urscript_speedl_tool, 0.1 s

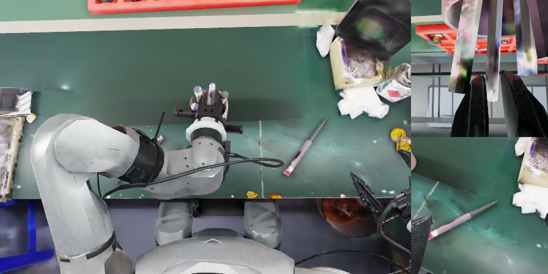R 267 510 10, -33 59 74, 91 0 41, 82. L -11 538 141, 5 60 80, -100 -1 7, 9. Camera 701, -4 99 11, 100 4 0

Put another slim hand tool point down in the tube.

speedl(in_tool([0.000, 0.000, 0.000, 0.00, 0.00, 0.00]), a=5) # right
rq_move(0) # right
speedl(in_tool([0.000, 0.000, 0.000, 0.00, 0.00, 0.00]), a=5) # left
rq_move(255) # left
